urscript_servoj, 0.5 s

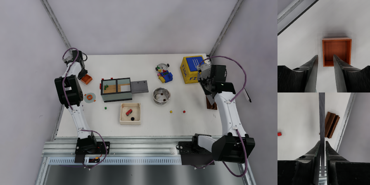R joints -6 67 63 -47 4 -29, 290 -367 214, 63 -14 -77, 24 -90 36, 7. L joints 11 127 102 -37 -23 -37, 494 457 69, 35 46 -82, 81 -58 2, 28. Camera -177 15 966, 51 2 -86, 0 -100 -2
servoj([-0.1100, 1.1742, 1.1047, -0.8173, 0.0729, -0.5130]) # right
rq_move(233) # right
servoj([0.1996, 2.2238, 1.7800, -0.6463, -0.3985, -0.6451]) # left
rq_move(172) # left

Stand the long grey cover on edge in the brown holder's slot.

servoj([-0.5633, 1.5795, 1.4305, -1.0015, -0.1819, -0.4052]) # right
rq_move(255) # right
rq_move(174) # left
